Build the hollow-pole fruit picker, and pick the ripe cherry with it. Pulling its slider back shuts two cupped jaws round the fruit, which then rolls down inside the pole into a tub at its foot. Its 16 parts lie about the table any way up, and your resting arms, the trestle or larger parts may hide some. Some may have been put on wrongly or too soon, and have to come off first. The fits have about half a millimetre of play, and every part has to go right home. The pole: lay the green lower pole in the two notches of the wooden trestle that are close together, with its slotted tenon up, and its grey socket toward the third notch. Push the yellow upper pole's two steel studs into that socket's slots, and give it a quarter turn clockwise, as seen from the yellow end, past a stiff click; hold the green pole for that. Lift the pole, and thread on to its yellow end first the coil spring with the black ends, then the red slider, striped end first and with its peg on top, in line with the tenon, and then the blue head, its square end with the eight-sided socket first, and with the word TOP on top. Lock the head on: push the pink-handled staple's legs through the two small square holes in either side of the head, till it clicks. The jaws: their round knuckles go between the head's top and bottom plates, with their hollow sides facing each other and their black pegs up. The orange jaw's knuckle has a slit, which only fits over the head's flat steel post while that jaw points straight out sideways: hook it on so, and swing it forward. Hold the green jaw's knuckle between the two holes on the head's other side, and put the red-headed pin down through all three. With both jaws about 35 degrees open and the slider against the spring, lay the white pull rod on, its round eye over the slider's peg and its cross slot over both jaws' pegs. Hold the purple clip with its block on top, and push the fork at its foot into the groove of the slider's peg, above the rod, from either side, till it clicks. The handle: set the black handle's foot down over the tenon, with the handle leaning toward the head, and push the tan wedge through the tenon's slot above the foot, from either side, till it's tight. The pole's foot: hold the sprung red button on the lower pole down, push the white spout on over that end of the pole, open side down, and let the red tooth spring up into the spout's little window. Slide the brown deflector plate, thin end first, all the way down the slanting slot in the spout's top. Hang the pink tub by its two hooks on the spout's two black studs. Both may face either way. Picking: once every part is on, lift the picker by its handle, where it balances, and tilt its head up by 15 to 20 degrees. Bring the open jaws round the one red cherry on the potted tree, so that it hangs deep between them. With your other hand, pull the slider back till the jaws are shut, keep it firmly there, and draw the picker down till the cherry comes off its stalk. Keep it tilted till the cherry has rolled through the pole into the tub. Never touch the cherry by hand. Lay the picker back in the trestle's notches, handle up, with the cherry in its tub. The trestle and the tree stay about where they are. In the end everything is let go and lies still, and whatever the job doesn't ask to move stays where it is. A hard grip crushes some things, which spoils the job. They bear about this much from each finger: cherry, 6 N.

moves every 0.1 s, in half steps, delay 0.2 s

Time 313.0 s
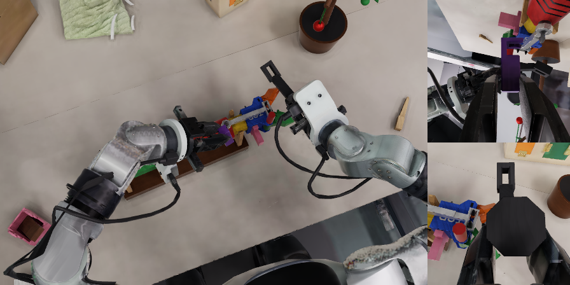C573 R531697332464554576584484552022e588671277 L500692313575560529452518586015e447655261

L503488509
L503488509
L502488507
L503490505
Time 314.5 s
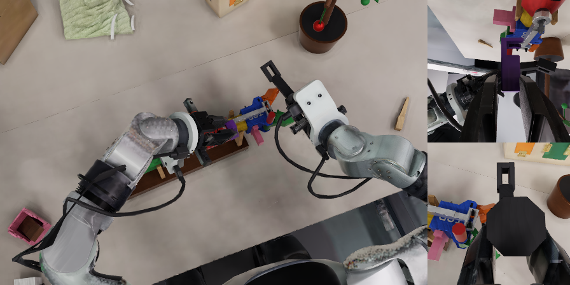C573 R531697332464554576584484552022e588671277 L502692315571565529456508589016e451653264

L496516505504504514490e513480506
L496516505503502511490e511480504
L498518506499502508490
L499526504499502508490
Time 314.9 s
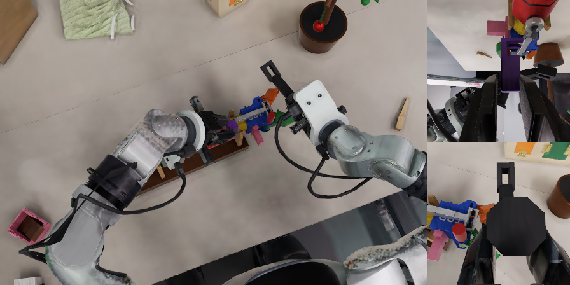C573 R531697332464554576584484552022e588671277 L503693317565570529459499591016e453651266

L496520507500500506490
L494514504
L493510502e504492501
L494508500e503492499
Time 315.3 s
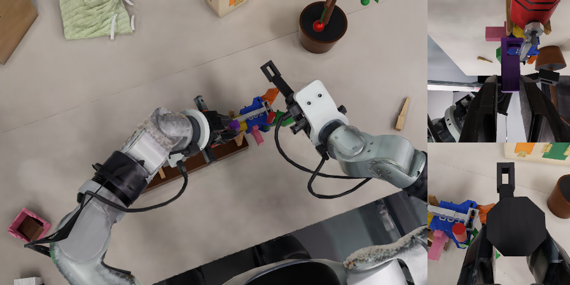C573 R531697332464554576584484552022e588671277 L504696317563572528461498592016e454650267

L496506499
L496506499
L496504499
L498504499
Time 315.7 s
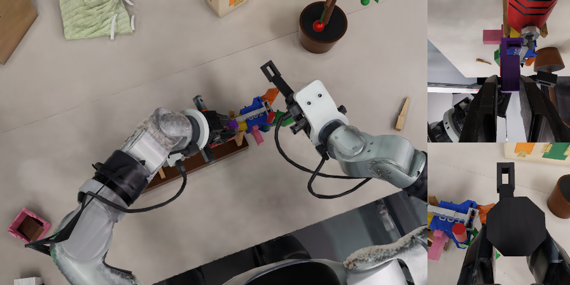C573 R531697332464554576584484552022e588671277 L503696317562573529460498592016e455649267

hold
hold
hold
hold
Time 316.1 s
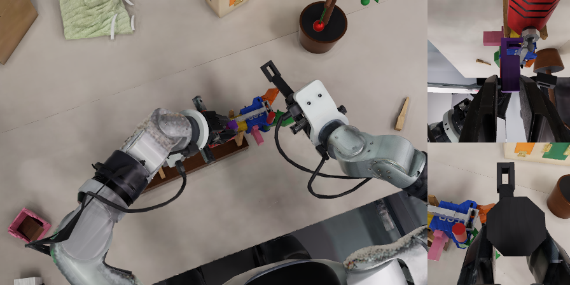C573 R531697332464554576584484552022e588671277 L503697317562573529460498592016e455649267

L496500505
L495502509
L496504507
L497506503
L498506499
L498504499e504492499
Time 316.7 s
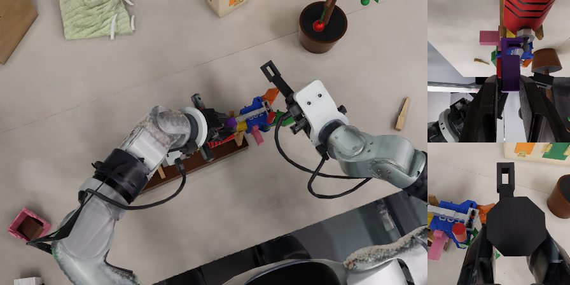C573 R531697332464554576584484552022e588671277 L502697318563572529459499591016e455649267

Le504490499
hold
hold
hold
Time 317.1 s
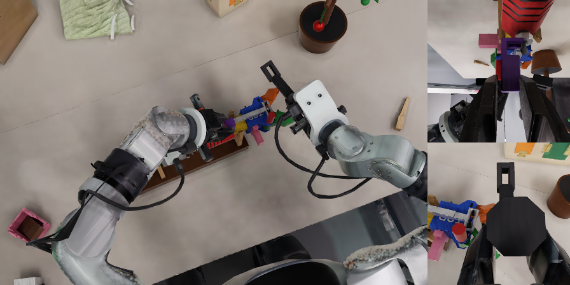C573 R531697332464554576584484552022e588671277 L502698318562573529460498591016e456649267

L499502502
L499502504
L496500507
L494500506
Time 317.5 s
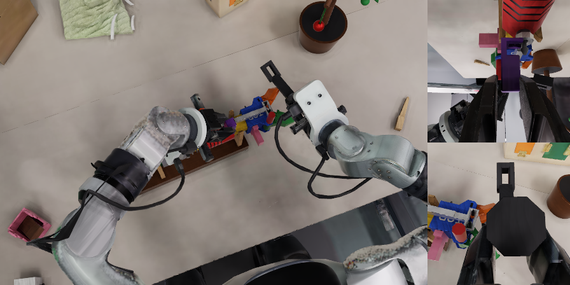C573 R531697332464554576584484552022e588671277 L502698319562573529460498592016e456649267

L492500510
L491500514
L490500518
L488500517e515492507
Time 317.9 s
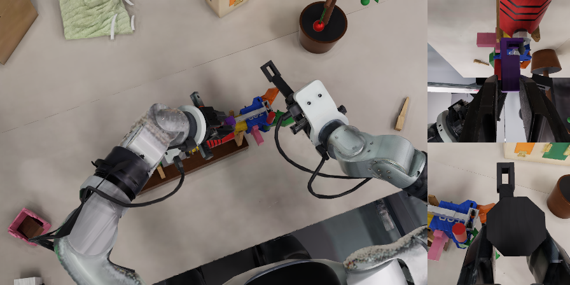C573 R531697332464554576584484552022e588671277 L502698320563573528460499592016e457649268

L489500513e511490504
L491502510
L492502506
L492502506
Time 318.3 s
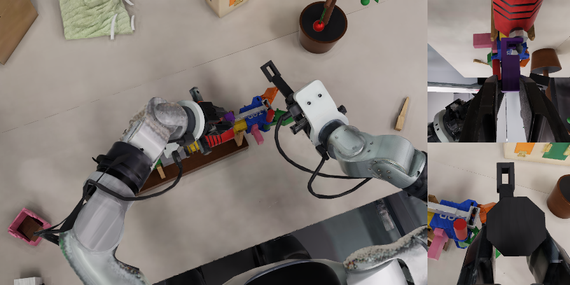C573 R531697332464554576584484552022e588671277 L502697321564572527461499592016e458648269

L492502506
L492502506
L492502506
L495502503
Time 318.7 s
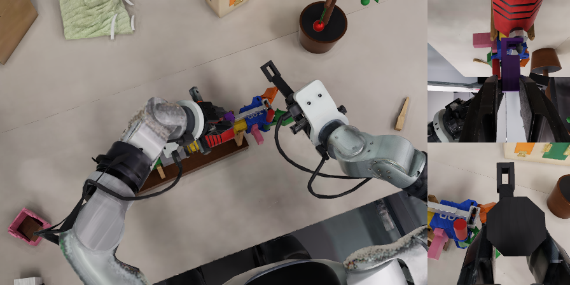C573 R531697332464554576584484552022e588671277 L501697321563572528461499592016e458648269

L496502501
L496502501
L494502504
L492502510
L492502510
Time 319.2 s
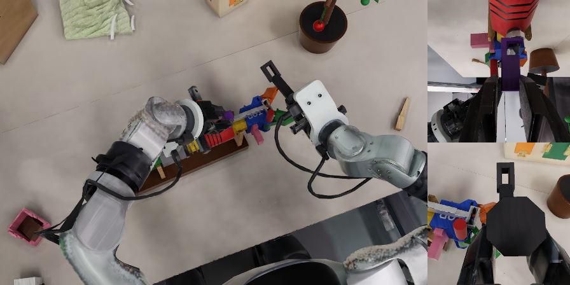C573 R531697332464554576584484552022e588671277 L501697322563572528461499592016e458648269

L496502505
hold
hold
hold
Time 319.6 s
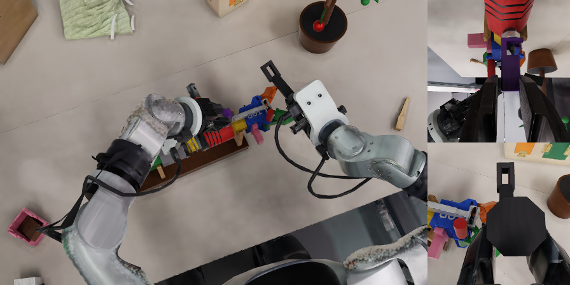C573 R531697332464554576584484552022e588671277 L501697323563572528460499592015e459648269

hold
L497502501502500501518
L497502501500500500518
L501500498498500499514
L508494496
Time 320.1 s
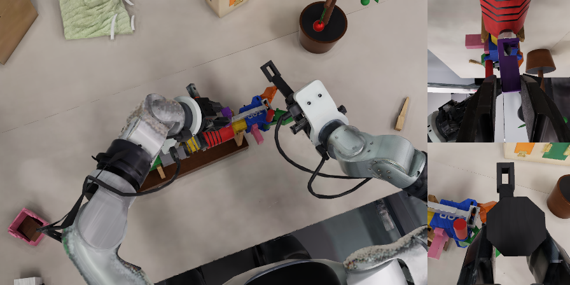C573 R531697332464554576584484552022e588671277 L499698324561573530459498591030e459649269

L508494494
L508494496
L507494498
L490474492
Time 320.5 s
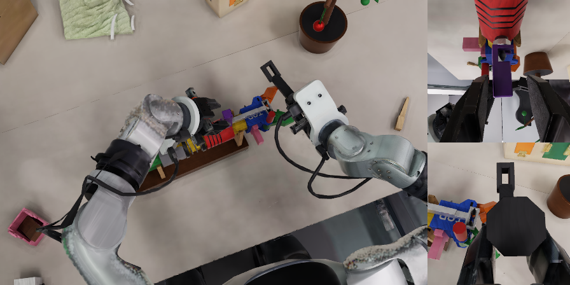C573 R531697332464554576584484552022e588671277 L499698323561574529459498591032e459648269

L475454488
L464442480
L463444478
L476468484
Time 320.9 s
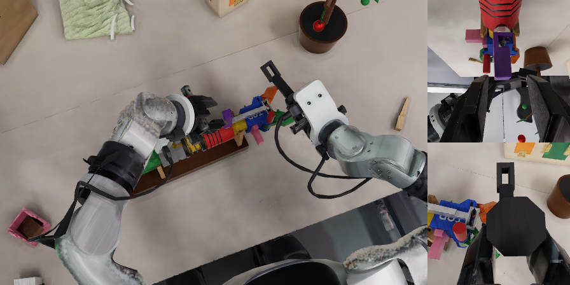C573 R531697332464554576584484552022e588671277 L496691322562573530459497591032e457645267

L489492490
L497506495
L497504497
L496504501
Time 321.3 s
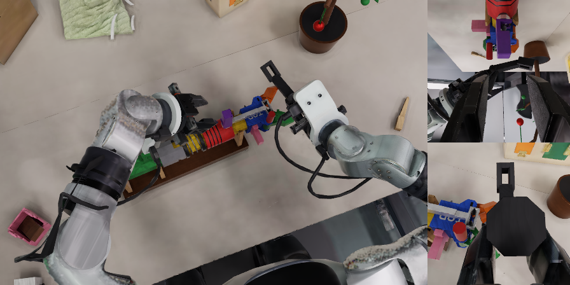C573 R531697332464554576584484552022e588671277 L493686320563572529460498592032e455642264

L496504501
L496502501
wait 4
R492496499499492497490 L484498499495488490534
R482492496497486495490 L470496496490478480534
R477490494496482492490 L465494493485470470521
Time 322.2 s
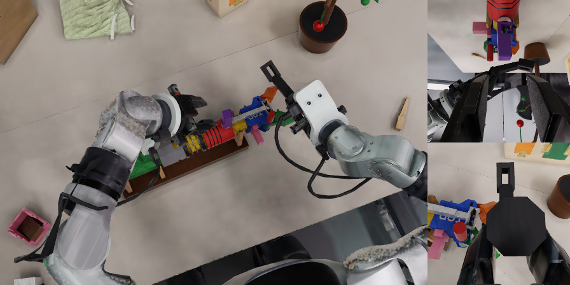C573 R530697332463554576584483552022e587671277 L492686320562573530458499591045e454643263

R477494493495482490490 L471494491483470467500
R479496493493482489490 L473492491483470467500
R478496491492482491490 L471492491483472467500
R478496491490482491490 L471490491483470467500
